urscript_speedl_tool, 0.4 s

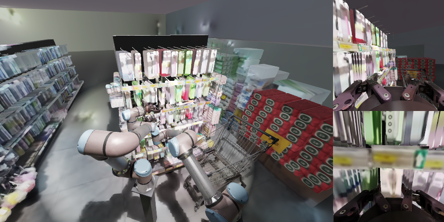R -196 821 1128, -32 23 92, 94 -2 33, 67. L -57 544 939, 77 9 63, 63 6 -78, 88. Camera 1823, 0 54 84, 100 0 0

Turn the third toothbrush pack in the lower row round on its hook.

speedl(in_tool([0.002, 0.000, 0.011, 0.00, 0.00, 0.00]), a=5) # right
rq_move(176) # right
speedl(in_tool([0.000, 0.000, 0.000, 0.00, 0.00, 0.00]), a=5) # left
rq_move(1) # left
